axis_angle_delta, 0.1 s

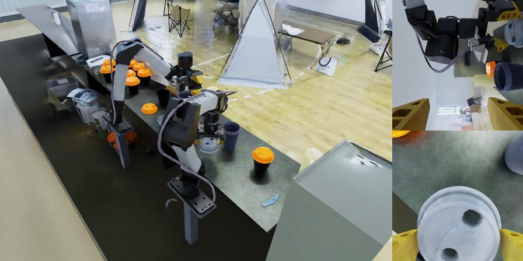R 185 -207 101, 9 16 -98, 73 -68 -4, 71. L 291 -23 242, -31 -95 0, 0 1 -100, 56. Camera -426 -849 852, 51 60 -62, 77 -64 0

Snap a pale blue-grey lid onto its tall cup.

right position: 3.2 -0.1 8.1; rotation: 0.33 -0.83 -0.44 4.8; gripper: 6.8
left rotation: -0.36 -0.93 -0.03 0.1; gripper: 5.7
